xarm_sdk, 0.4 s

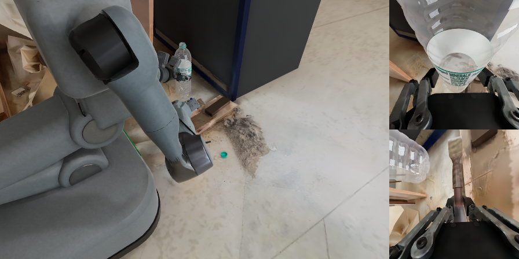R 348 158 67, 35 60 -72, 10 -79 -61, 20. L 424 228 233, 76 35 -54, 41 -91 -1, 77. Camera -120 -661 993, 38 56 -74, 83 -56 0
right.set_servo_cartesian([347.6, 157.5, 66.5, -139.8, -19.8, -8.7])
right.set_gripper_position(165)
left.set_servo_cartesian([423.6, 227.8, 233.3, -178.8, -57.3, 23.4])
left.set_gripper_position(642)

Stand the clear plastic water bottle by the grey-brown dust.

right.set_servo_cartesian([355.1, 193.0, 41.2, -140.0, -20.2, -8.7])
right.set_gripper_position(0)
left.set_servo_cartesian([450.5, 216.5, 275.2, -180.8, -58.2, 25.5])
left.set_gripper_position(295)
